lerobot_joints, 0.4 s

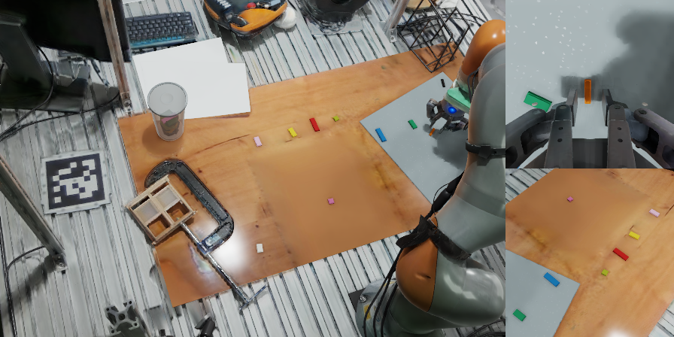R joints -38 47 0 -79 -1 56 17, 483 -382 36, 0 0 -100, -81 -59 1, 30. Camera -76 569 1345, 40 -23 -89, -32 -94 10
{"j1.pos": -38.1, "j2.pos": 46.6, "j3.pos": 0.1, "j4.pos": -78.6, "j5.pos": -1.0, "j6.pos": 55.9, "j7.pos": 16.9, "grip.pos": 34}

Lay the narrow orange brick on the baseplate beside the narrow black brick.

{"j1.pos": -38.1, "j2.pos": 46.7, "j3.pos": 0.3, "j4.pos": -78.9, "j5.pos": -1.1, "j6.pos": 55.2, "j7.pos": 17.0, "grip.pos": 34}
